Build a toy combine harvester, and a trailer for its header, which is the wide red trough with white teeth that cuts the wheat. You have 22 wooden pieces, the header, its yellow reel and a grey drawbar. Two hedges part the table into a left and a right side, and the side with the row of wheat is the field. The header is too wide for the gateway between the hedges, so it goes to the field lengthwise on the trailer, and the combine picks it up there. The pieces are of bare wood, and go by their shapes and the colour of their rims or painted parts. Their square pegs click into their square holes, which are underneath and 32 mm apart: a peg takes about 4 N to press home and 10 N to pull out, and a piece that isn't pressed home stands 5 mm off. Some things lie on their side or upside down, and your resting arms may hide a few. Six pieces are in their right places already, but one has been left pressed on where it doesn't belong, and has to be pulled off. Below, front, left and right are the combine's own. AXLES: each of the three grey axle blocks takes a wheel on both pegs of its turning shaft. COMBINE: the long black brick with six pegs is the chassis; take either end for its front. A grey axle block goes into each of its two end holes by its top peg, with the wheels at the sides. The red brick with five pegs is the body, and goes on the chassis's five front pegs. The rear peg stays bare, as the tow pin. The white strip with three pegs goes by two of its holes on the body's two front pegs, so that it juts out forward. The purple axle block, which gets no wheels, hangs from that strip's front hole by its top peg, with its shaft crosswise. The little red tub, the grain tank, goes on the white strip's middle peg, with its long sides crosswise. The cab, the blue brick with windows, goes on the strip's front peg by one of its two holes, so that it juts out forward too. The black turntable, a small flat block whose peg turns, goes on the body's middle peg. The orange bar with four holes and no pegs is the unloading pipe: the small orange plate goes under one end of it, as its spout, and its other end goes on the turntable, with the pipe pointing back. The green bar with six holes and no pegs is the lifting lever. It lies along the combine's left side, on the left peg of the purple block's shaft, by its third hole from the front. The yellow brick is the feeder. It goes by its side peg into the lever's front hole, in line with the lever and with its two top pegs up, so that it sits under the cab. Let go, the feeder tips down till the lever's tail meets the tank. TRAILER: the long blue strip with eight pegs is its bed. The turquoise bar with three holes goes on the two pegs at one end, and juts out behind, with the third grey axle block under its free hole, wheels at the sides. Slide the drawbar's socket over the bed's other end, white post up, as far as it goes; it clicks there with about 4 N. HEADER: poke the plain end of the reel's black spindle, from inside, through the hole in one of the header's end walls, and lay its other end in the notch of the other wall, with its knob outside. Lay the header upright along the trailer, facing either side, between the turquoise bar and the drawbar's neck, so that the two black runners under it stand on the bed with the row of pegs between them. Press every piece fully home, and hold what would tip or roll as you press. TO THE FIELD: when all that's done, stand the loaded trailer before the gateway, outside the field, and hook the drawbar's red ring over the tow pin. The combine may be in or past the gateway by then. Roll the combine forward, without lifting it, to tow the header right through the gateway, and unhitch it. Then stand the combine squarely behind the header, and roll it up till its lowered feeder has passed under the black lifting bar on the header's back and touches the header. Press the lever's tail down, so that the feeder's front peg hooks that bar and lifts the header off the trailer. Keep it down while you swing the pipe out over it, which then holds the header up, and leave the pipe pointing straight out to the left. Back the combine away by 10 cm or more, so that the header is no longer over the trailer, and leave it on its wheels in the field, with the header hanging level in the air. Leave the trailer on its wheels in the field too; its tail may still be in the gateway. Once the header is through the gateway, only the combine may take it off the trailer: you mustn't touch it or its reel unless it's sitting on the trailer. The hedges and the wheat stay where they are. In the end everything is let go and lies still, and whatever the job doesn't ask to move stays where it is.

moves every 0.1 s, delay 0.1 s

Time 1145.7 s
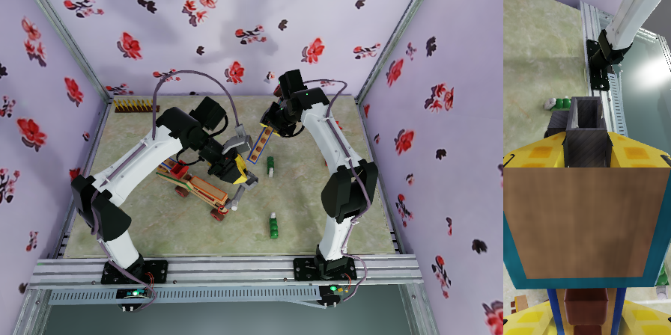C561 R515678389461587531583548470031 L497661334576555464495450413024

L505512516477486502490
L505514518477486502490
L505518521478485502490
L505523523477485503490
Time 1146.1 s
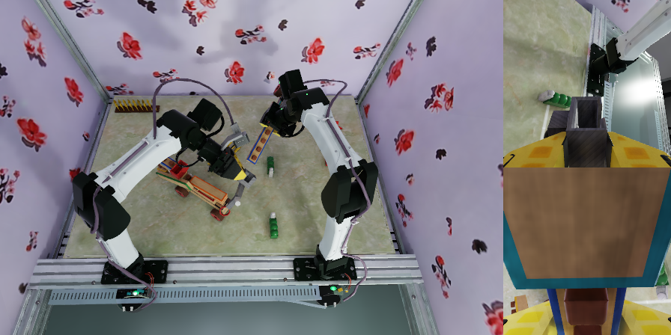C561 R515678389461587531583548470031 L496666339579552466514432428024

L506528526478486504490
L507528527481488503490
L508530525482490502490
L508525517486494501490
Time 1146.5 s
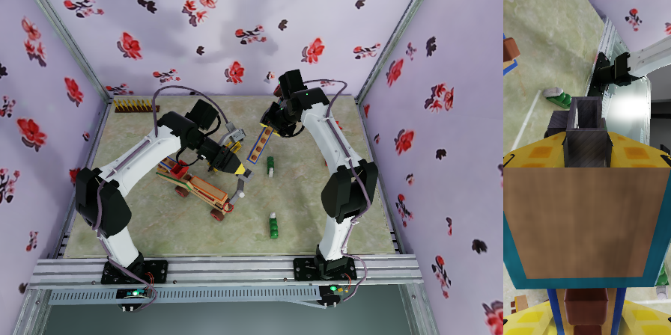C561 R515678389461587531583548470031 L495671344580551470527423441024

L509521515490496500490
L510518514492497499490
L509519514493498499490
L509520514493498499490
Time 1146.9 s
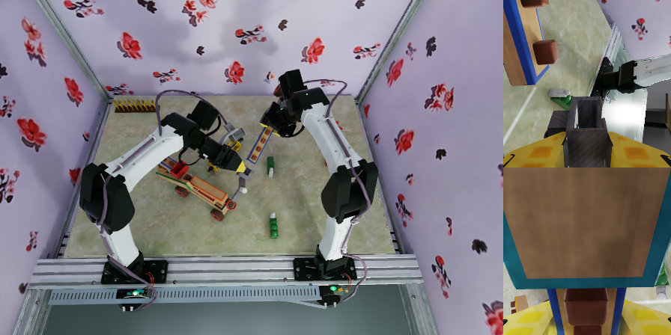C561 R515678389461587531583548470031 L495675348581551471532420449024

L508520513493499499490
L508519512494499498490
L508518512494499498490
L509517512495499498490
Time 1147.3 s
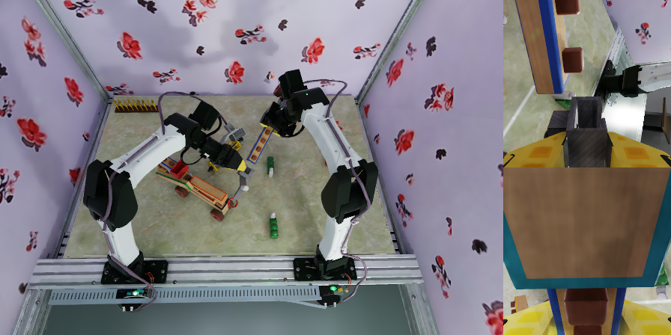C561 R515678389461587531583548470031 L495678350581551471534419452024

L508517510495500498490
L508515507495500498490
L507513506496501498490
L507512505496501498490
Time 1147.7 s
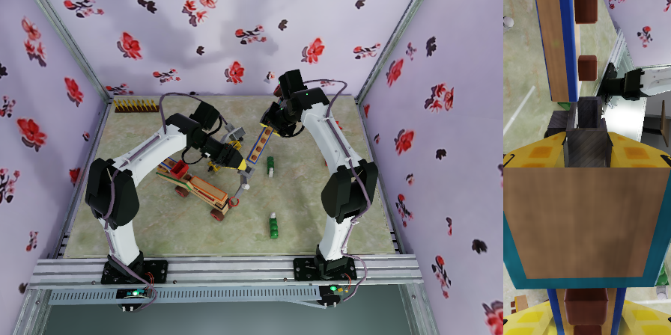C561 R515678389461587531583548470031 L496679352581551472535419454024

L507511505496501498490
L507511505496501498490
L507512505496501498490
L507512505496501498490
L507511505496501498490
L507511505496501498490
L507512505496501498490
L507512505496501498490
L507512505496501498490
L507511505496501498490
L509516507495501497490
L510518508494502497490
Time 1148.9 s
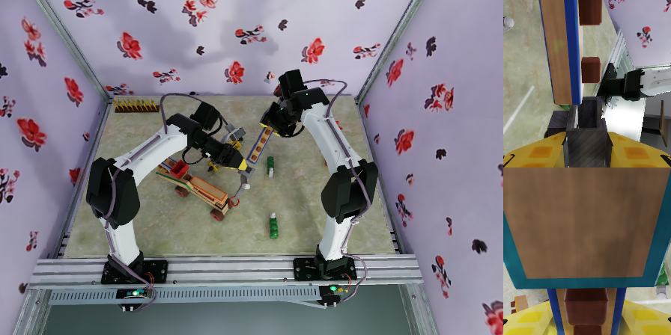C561 R515678389461587531583548470031 L496681352581551471535418455024

L511516508494502496490
L509512506496502496490
L508505506498501496490
L507499505500501496490
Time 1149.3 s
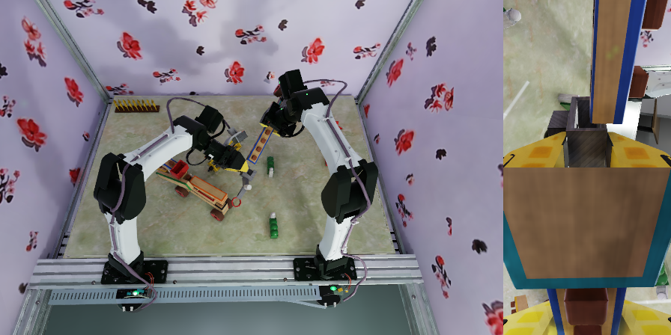C561 R515678389461587531583548470031 L497686353581549468535416459024

L503494502501500497490
L499488499503500499490
L499489499503500499490
L499489499503500499490
L500489499503500499490
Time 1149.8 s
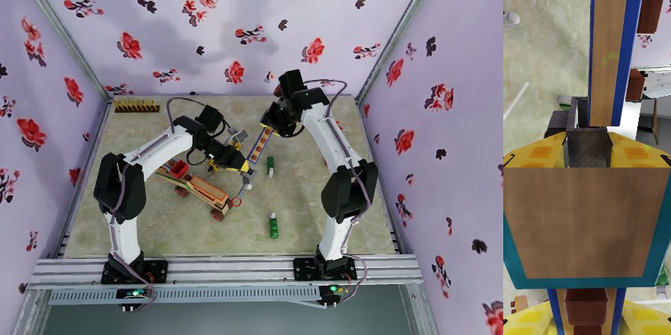C561 R515678389461587531583548470031 L497685353581549468534416459024

L500490499
L500491499
L500491500
L500491499
L500491499
L500491499
L500491499
L500491499
L500492499
L500495500
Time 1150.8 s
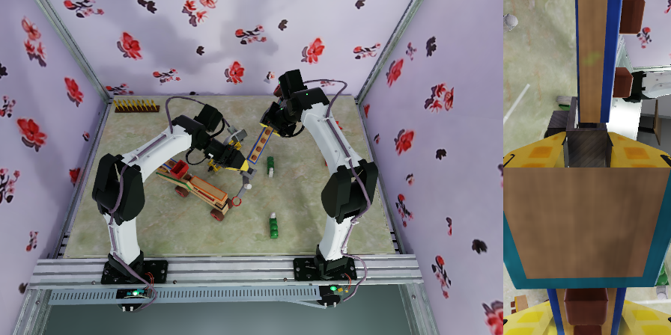C561 R515678389461587531583548470031 L497684353582549469534416457024

L500498500
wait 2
L500498501497500502490
L499496502493499503490
L498493505490499506490
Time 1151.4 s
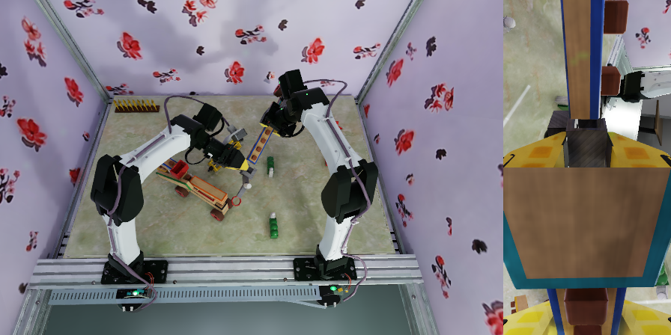C561 R515678389461587531583548470031 L497682353582549469534416457024

L497495506487498508490
L496503506484498509490
L495513504482497511490
L496518501484498509490
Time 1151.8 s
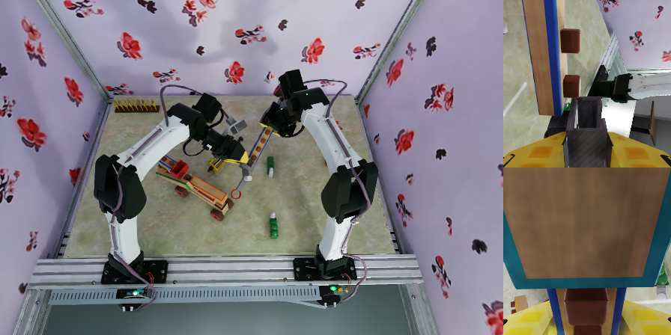C561 R515678389461587531583548470031 L497675355581550468537416461024

L498517501487499507490
L499516501491499505490
L501515503493499504490
L501515504494499503490
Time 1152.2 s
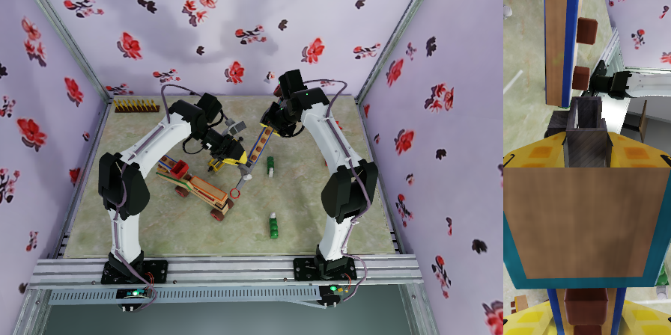C561 R515678389461587531583548470031 L496675354579551465541415468024

L501515504494500503490
L501515504495500503490
L501515504495500503490
L501516505495500502490
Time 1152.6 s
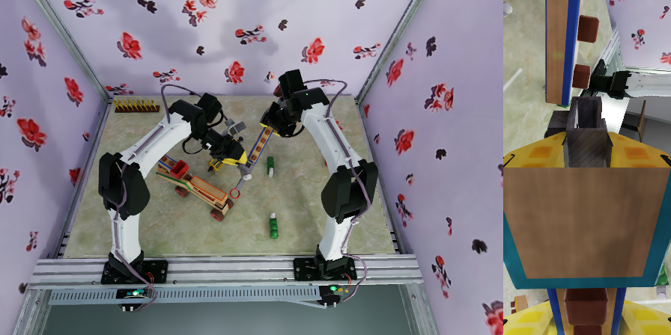C561 R515678389461587531583548470031 L496675354579551465542414469024

L501516505495500502490
L502515505496500502490
L502516505496500502490
L502515505495500502490
L502522506494500503490
L502527508492500504490
L503530509491500504490
L502526508492500504490
L501520505494500503490
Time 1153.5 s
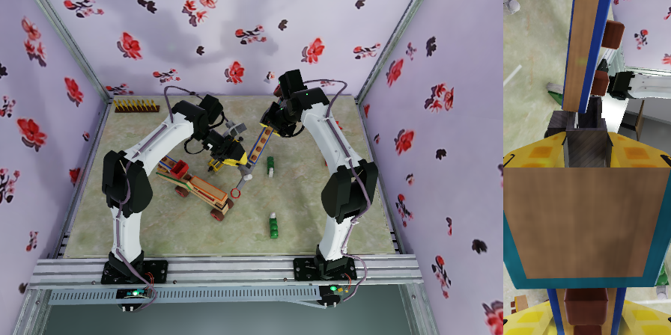C561 R515678389461587531583548470031 L496679355578551463544414472024

L501514504496500502490
L501505502499500500490
L500497500501500499490
L500498500
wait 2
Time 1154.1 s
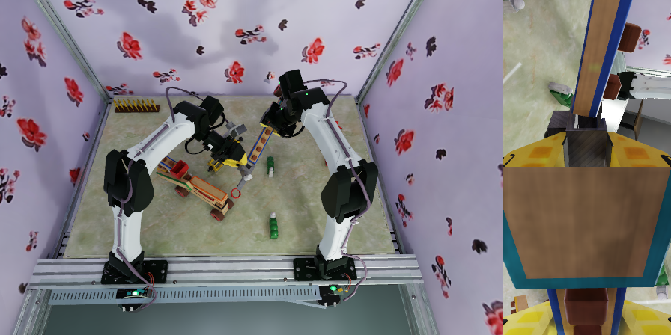C561 R515678389461587531583548470031 L496679355577551463544414473024

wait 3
L501499502
L502499505
R500501499 L503498506
R499501498499500500490 L504497509501500499490
R499501498 L504500508501500499490
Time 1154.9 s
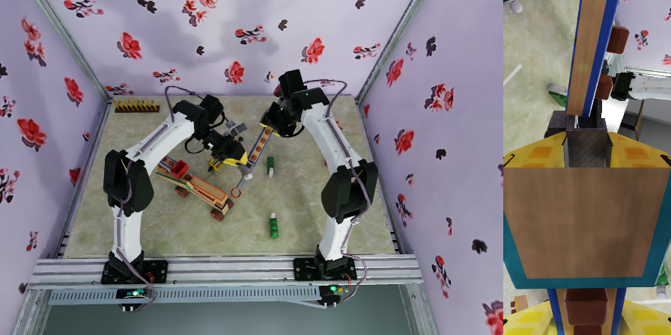C561 R515678389461587531583547469031 L496677356578551464543414471024

R499500498 L503503507
R499500498 L504507508
R499500498499500501490 L504509508
R499499498 L504511508
R499499498 L504513508
R498499498 L505515508499500501490
R498498498 L505516508
R499499498 L505517508502500500490
R499498498 L505517508505500498490
R498499497 L505517508508501497490
